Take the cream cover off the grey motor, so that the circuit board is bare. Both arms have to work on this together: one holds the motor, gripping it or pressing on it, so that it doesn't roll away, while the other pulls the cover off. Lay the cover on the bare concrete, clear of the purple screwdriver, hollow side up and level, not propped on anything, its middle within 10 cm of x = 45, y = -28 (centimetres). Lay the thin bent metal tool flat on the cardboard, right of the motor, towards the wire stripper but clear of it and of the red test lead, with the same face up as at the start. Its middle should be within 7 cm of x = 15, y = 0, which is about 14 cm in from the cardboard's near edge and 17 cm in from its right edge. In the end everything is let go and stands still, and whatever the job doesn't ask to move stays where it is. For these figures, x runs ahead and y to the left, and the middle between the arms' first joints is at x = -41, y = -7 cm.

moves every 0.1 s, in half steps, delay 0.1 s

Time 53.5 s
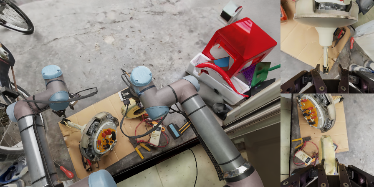C565 R495703337492599512464486592033 L398721324488596476456473414057

R493490531504516507490 L507452496508502502500
R494492527504514507490 L507456498506502502500
R490492526504514507490 L507458496506502502500
R486492527502512509490 L509458496506500502500
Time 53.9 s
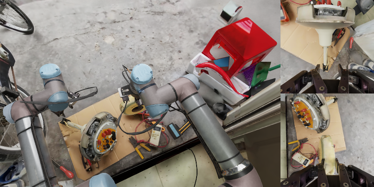C565 R494703339490598514469483594033 L399717323487597479456475414057

R482490528502512509490 L510456494507500504500
R480490528504512509490 L510454494507500504500
R480490528504514509490 L510452493507500504500
R480490528504514509490 L510454493507500504500
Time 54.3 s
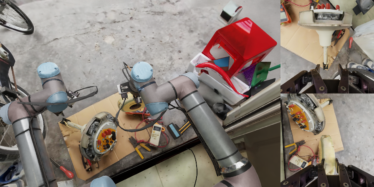C565 R492701343487598516474481595033 L400711323486597482456477413057

R478490527504514509490 L508454492508500502500
R480492526504512509490 L508460492506500502500
R476492525504512509490 L508460492506502502500
R473490523503512511490 L508460492506502502500
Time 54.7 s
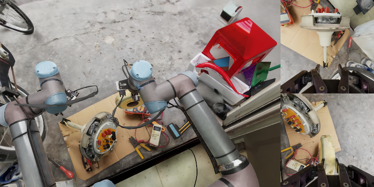C565 R489700346484597518480479596033 L401705322485598485457479412057

R467490522503512511490 L511458491506502502500
R463490521503512513490 L511454491507502504500
R461490520503510513490 L511454491507500504500
R461490520503510513490 L511454491507500504500
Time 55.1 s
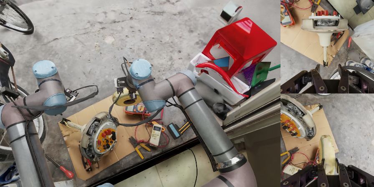C565 R485699348480596521486477596033 L402700321483598487456481412057

R461490520503510513490 L511454491507500504500
R464492519501510511490 L509460490508500502500
R460492516501510511490 L510460488508502502500
R459492513501508511490 L510460488508502502500
